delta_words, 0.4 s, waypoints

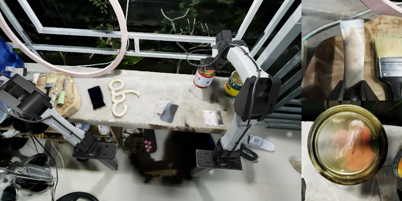R 323 681 588, 2 94 35, 100 -1 -3, 98. L -634 727 518, -5 72 69, 100 0 8, 19. Camera 845, 0 86 51, 100 0 0

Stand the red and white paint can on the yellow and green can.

R left 1 down 66 near 6 tipnear 1 open 1 L right 5 down 29 near 2 tipright 1 close 12
